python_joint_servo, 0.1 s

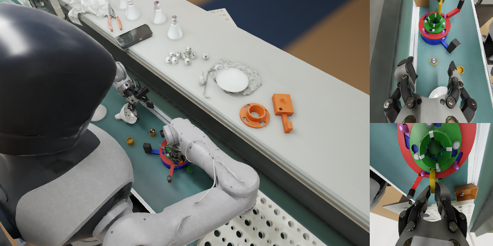R joints 4 -67 -23 -100 -4 13 68, 330 -57 122, -1 0 -100, 92 -39 -1, 10. L joints 158 57 -96 -79 36 -25 58, 378 223 161, -2 -82 -58, -100 1 1, 79. Camera 64 -334 1065, 38 35 -85, 68 -74 0
right.servo_j([0.069, -1.167, -0.399, -1.748, -0.078, 0.232, 1.191])
right.gripper.move(0.010)
left.servo_j([2.756, 0.986, -1.678, -1.381, 0.630, -0.431, 1.020])
left.gripper.move(0.079)

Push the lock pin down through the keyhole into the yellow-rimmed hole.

right.servo_j([0.056, -1.171, -0.407, -1.736, -0.086, 0.231, 1.180])
right.gripper.move(0.000)
